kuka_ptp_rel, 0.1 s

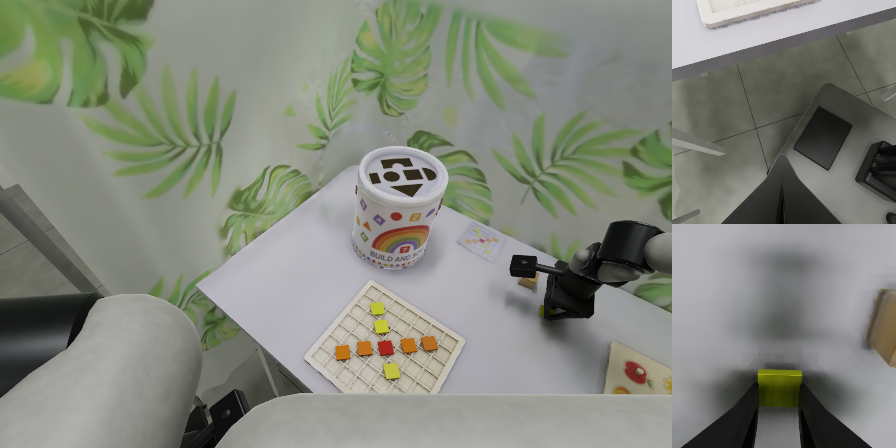R joints -39 67 -64 -94 13 37 -40, 406 -374 19, 0 1 -100, 87 -49 0, 24. L joints 15 105 -57 -133 13 -17 8, 185 189 26, 38 -60 -71, -84 -54 0, 0. Torso joints 640. Base. Camera 66 58 619, 69 0 -72, 0 -100 0

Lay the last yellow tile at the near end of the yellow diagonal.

R: PTP_REL {A1 -1.39, A2 1.33, A3 -1.64, A4 -3.33, A5 0.01, A6 1.03, A7 0.00}
R: GRIP(20.1)
